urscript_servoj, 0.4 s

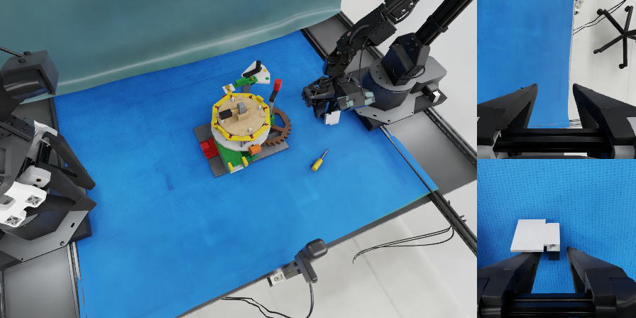R joints -13 -11 66 16 35 -110, 10 -292 18, -16 2 -99, 12 99 0, 28. L joints -32 -46 36 -3 63 -42, -138 268 298, -34 -48 -81, -90 -7 42, 37. Camera -331 135 646, 42 -20 -89, -39 -92 2
servoj([-0.2351, -0.1992, 1.1499, 0.2809, 0.6145, -1.9118]) # right
rq_move(144) # right
servoj([-0.5571, -0.7977, 0.6269, -0.0524, 1.1063, -0.7289]) # left
rq_move(107) # left

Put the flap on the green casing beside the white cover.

servoj([-0.2273, -0.1916, 1.1513, 0.2830, 0.6044, -1.9166]) # right
rq_move(139) # right
rq_move(104) # left
